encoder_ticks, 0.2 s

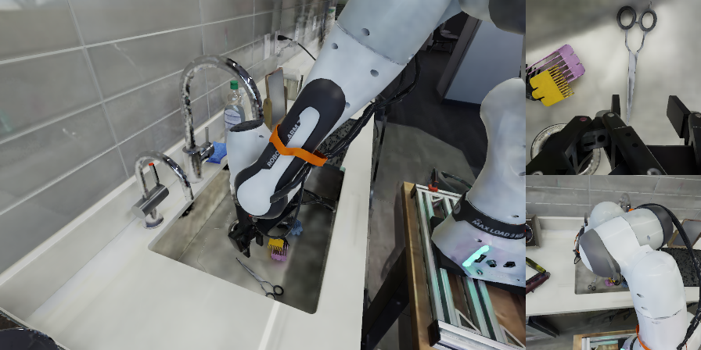R joints 36 37 -17 -123 34 152 10, 493 165 117, -11 6 -99, 33 94 2, 49. Camera 337 568 688, 26 -75 -60, -93 -37 5
2458,2473,1859,644,2431,3772,2163,49

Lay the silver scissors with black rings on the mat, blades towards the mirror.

2468,2472,1850,645,2424,3754,2191,48
